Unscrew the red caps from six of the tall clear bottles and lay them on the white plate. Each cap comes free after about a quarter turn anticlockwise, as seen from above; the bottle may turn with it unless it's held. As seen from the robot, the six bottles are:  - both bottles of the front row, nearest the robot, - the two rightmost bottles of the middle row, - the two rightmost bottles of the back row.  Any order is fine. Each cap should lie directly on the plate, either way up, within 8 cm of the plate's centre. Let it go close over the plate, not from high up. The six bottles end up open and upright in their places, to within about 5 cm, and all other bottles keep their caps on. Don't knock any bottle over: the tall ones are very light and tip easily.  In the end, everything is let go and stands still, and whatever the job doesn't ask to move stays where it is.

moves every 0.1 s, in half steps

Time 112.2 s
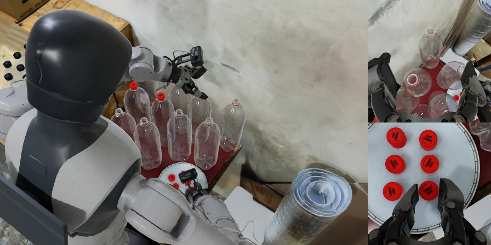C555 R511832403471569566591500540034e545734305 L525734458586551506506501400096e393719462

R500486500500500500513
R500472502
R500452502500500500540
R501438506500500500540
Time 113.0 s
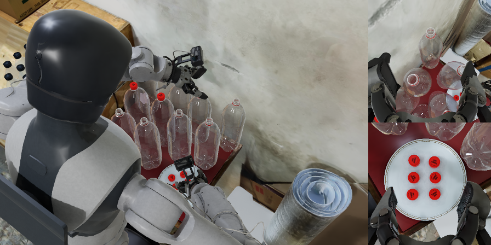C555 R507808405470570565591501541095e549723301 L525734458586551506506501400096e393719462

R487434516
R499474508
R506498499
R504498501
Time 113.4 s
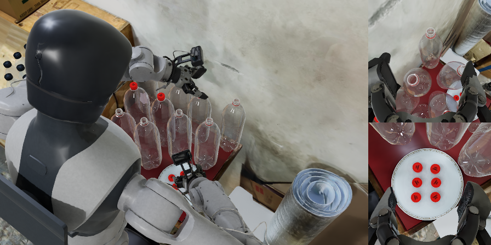C555 R506802407470569566591501541096e550721301 L525734458586551506506501400096e393719462

hold
hold
hold
hold
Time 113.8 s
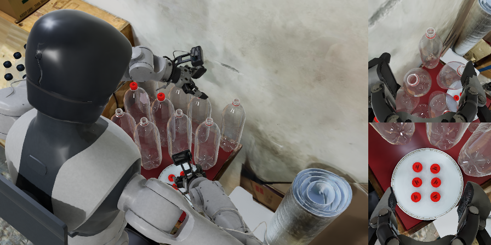C555 R506802407470569566591501541096e550721301 L525734458586551506506501400096e393719462

hold
hold
hold
hold
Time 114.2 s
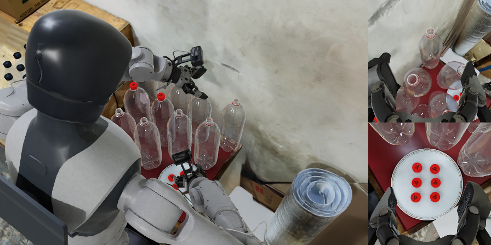C555 R506802407470569566591501541096e550721301 L525734458586551506506501400096e393719462

hold
hold
hold
hold
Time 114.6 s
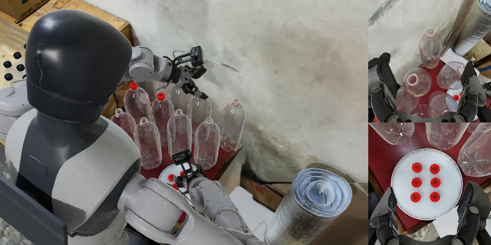C555 R506802407470569566591501541096e550720301 L525734458586551506506501400096e393719462

done
